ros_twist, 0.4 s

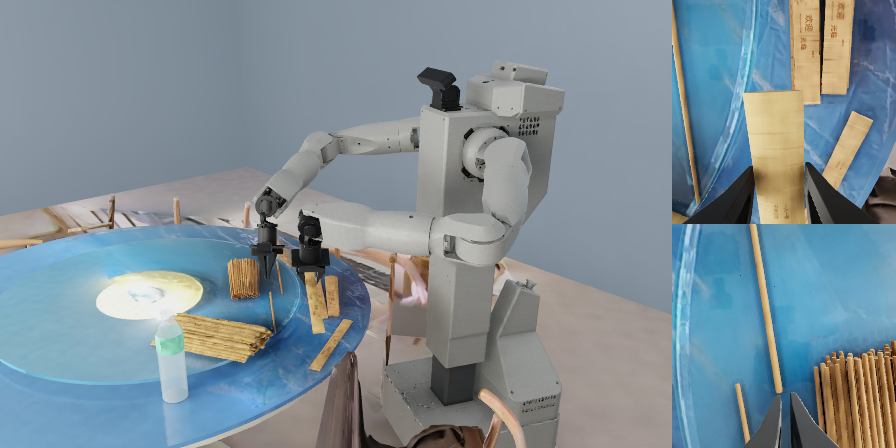R 678 35 100, 9 31 -95, 96 -30 0, 6. L 591 208 147, -8 -31 -95, -97 23 0, 31. Base. Camera 1005 1731 891, -29 -89 -34, -95 31 0

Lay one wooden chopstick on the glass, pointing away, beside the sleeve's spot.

right_twist: {linear: {x: 0.005, y: 0.058, z: -0.011}, angular: {x: 0.00, y: 0.03, z: 0.09}}
right_gripper: {position: 0.026}
left_twist: {linear: {x: 0.000, y: 0.000, z: 0.000}, angular: {x: 0.00, y: 0.00, z: 0.00}}
left_gripper: {position: 0.000}
cmd_vel: {linear: {x: 0.000, y: 0.000}, angular: {z: 0.000}}
